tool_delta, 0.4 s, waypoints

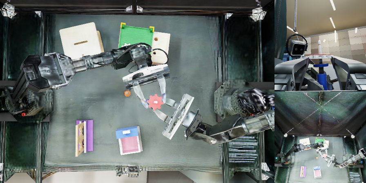R 61 606 1, -87 2 50, -50 0 -87, 17. L 65 556 -2, 21 -54 -82, -96 6 -28, 45. Camera 884, 2 100 6, 100 -2 0

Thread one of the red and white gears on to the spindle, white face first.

R500500500500500500483 L497500497501500499455
